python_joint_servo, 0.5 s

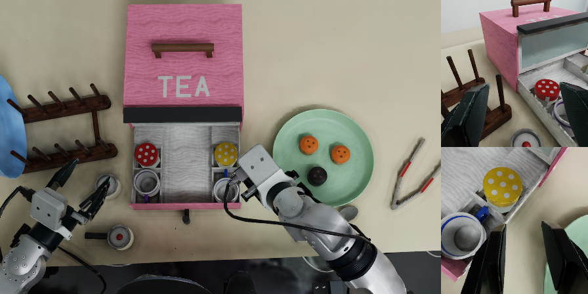R joints -35 -55 16 -31 76 72 -22, 298 -102 78, 61 35 -71, 62 -77 15, 29. L joints 27 68 3 -36 -54 -10 -1, 265 169 130, 87 -46 -18, -47 -88 -1, 58. Camera 93 -53 930, 27 1 -96, 4 -100 0
right.servo_j([-0.610, -0.957, 0.276, -0.539, 1.326, 1.264, -0.383])
right.gripper.move(0.029)
left.servo_j([0.475, 1.193, 0.050, -0.621, -0.938, -0.174, -0.017])
left.gripper.move(0.058)

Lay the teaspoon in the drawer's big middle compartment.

right.servo_j([-0.582, -1.546, 0.564, -0.619, 0.625, 0.805, 0.563])
right.gripper.move(0.028)
